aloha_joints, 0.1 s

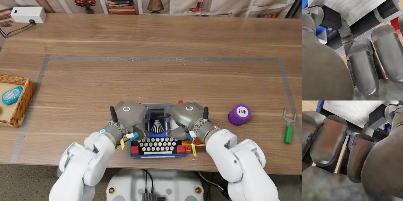R joints -67 -35 -24 -136 -59 -22 48, 418 -38 100, 0 18 -98, -100 -3 0, 22, tips -60 -147 229, -58 -179 230, -30 -138 134, -6 -138 134, 8 -149 123. L joints 73 19 20 -134 74 8 -45, 415 37 98, 0 -17 -98, 100 2 0, 22, tips -63 149 219, -63 182 221, -35 150 122, -17 156 123, 5 158 114. Camera 182 13 778, 44 1 -90, 1 -100 -1
[1.269, 0.328, 0.344, -2.331, 1.291, 0.134, -0.790, 0.23, -0.063, 0.149, 0.219, -0.063, 0.182, 0.221, -0.035, 0.150, 0.122, -0.017, 0.156, 0.123, 0.005, 0.158, 0.114, -1.167, -0.611, -0.422, -2.376, -1.032, -0.381, 0.833, 0.23, -0.060, -0.147, 0.229, -0.058, -0.179, 0.230, -0.030, -0.138, 0.134, -0.006, -0.138, 0.134, 0.008, -0.149, 0.123]

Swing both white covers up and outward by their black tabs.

[1.269, 0.328, 0.344, -2.331, 1.291, 0.134, -0.790, 0.17, -0.063, 0.149, 0.219, -0.063, 0.182, 0.221, -0.035, 0.150, 0.122, -0.017, 0.156, 0.123, 0.005, 0.158, 0.114, -1.168, -0.611, -0.422, -2.376, -1.032, -0.380, 0.832, 0.17, -0.060, -0.147, 0.229, -0.058, -0.179, 0.230, -0.030, -0.138, 0.134, -0.006, -0.138, 0.134, 0.008, -0.149, 0.123]
